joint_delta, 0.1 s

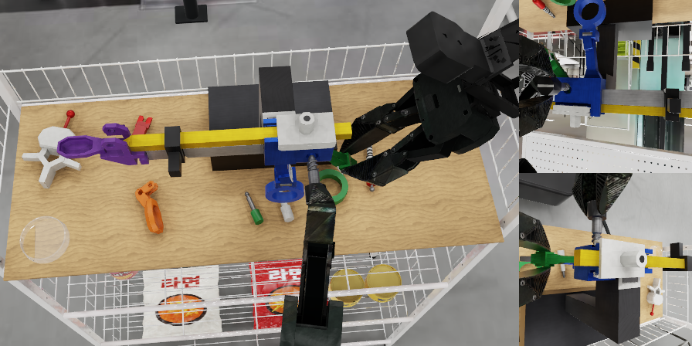R joints -89 -36 119 -68 -61 1 52, 546 -92 143, -2 66 -75, 100 2 -1, 18. L joints -2 10 -62 -104 92 -52 8, 482 -44 186, 98 -19 -2, 2 3 100, 21. Camera 239 38 774, 43 -3 -90, -8 -100 0

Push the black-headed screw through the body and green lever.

R500500500500500500500482 L488507488498508491500479
